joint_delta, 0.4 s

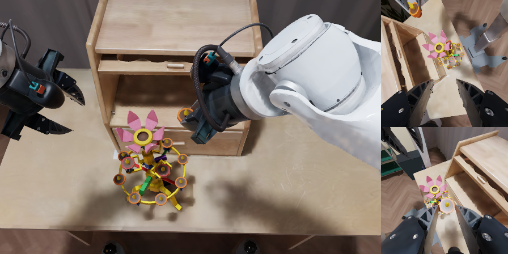R joints 52 -35 -30 -116 112 53 12, 392 -45 408, 29 54 -79, 87 -48 -1, 34. L joints -48 -30 24 -105 -35 16 -82, 392 167 419, 17 -30 -94, -87 39 -28, 50. Camera 94 -45 861, 52 -1 -85, -1 -100 0

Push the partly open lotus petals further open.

R521364483518651428394466 L487554516521529443460499
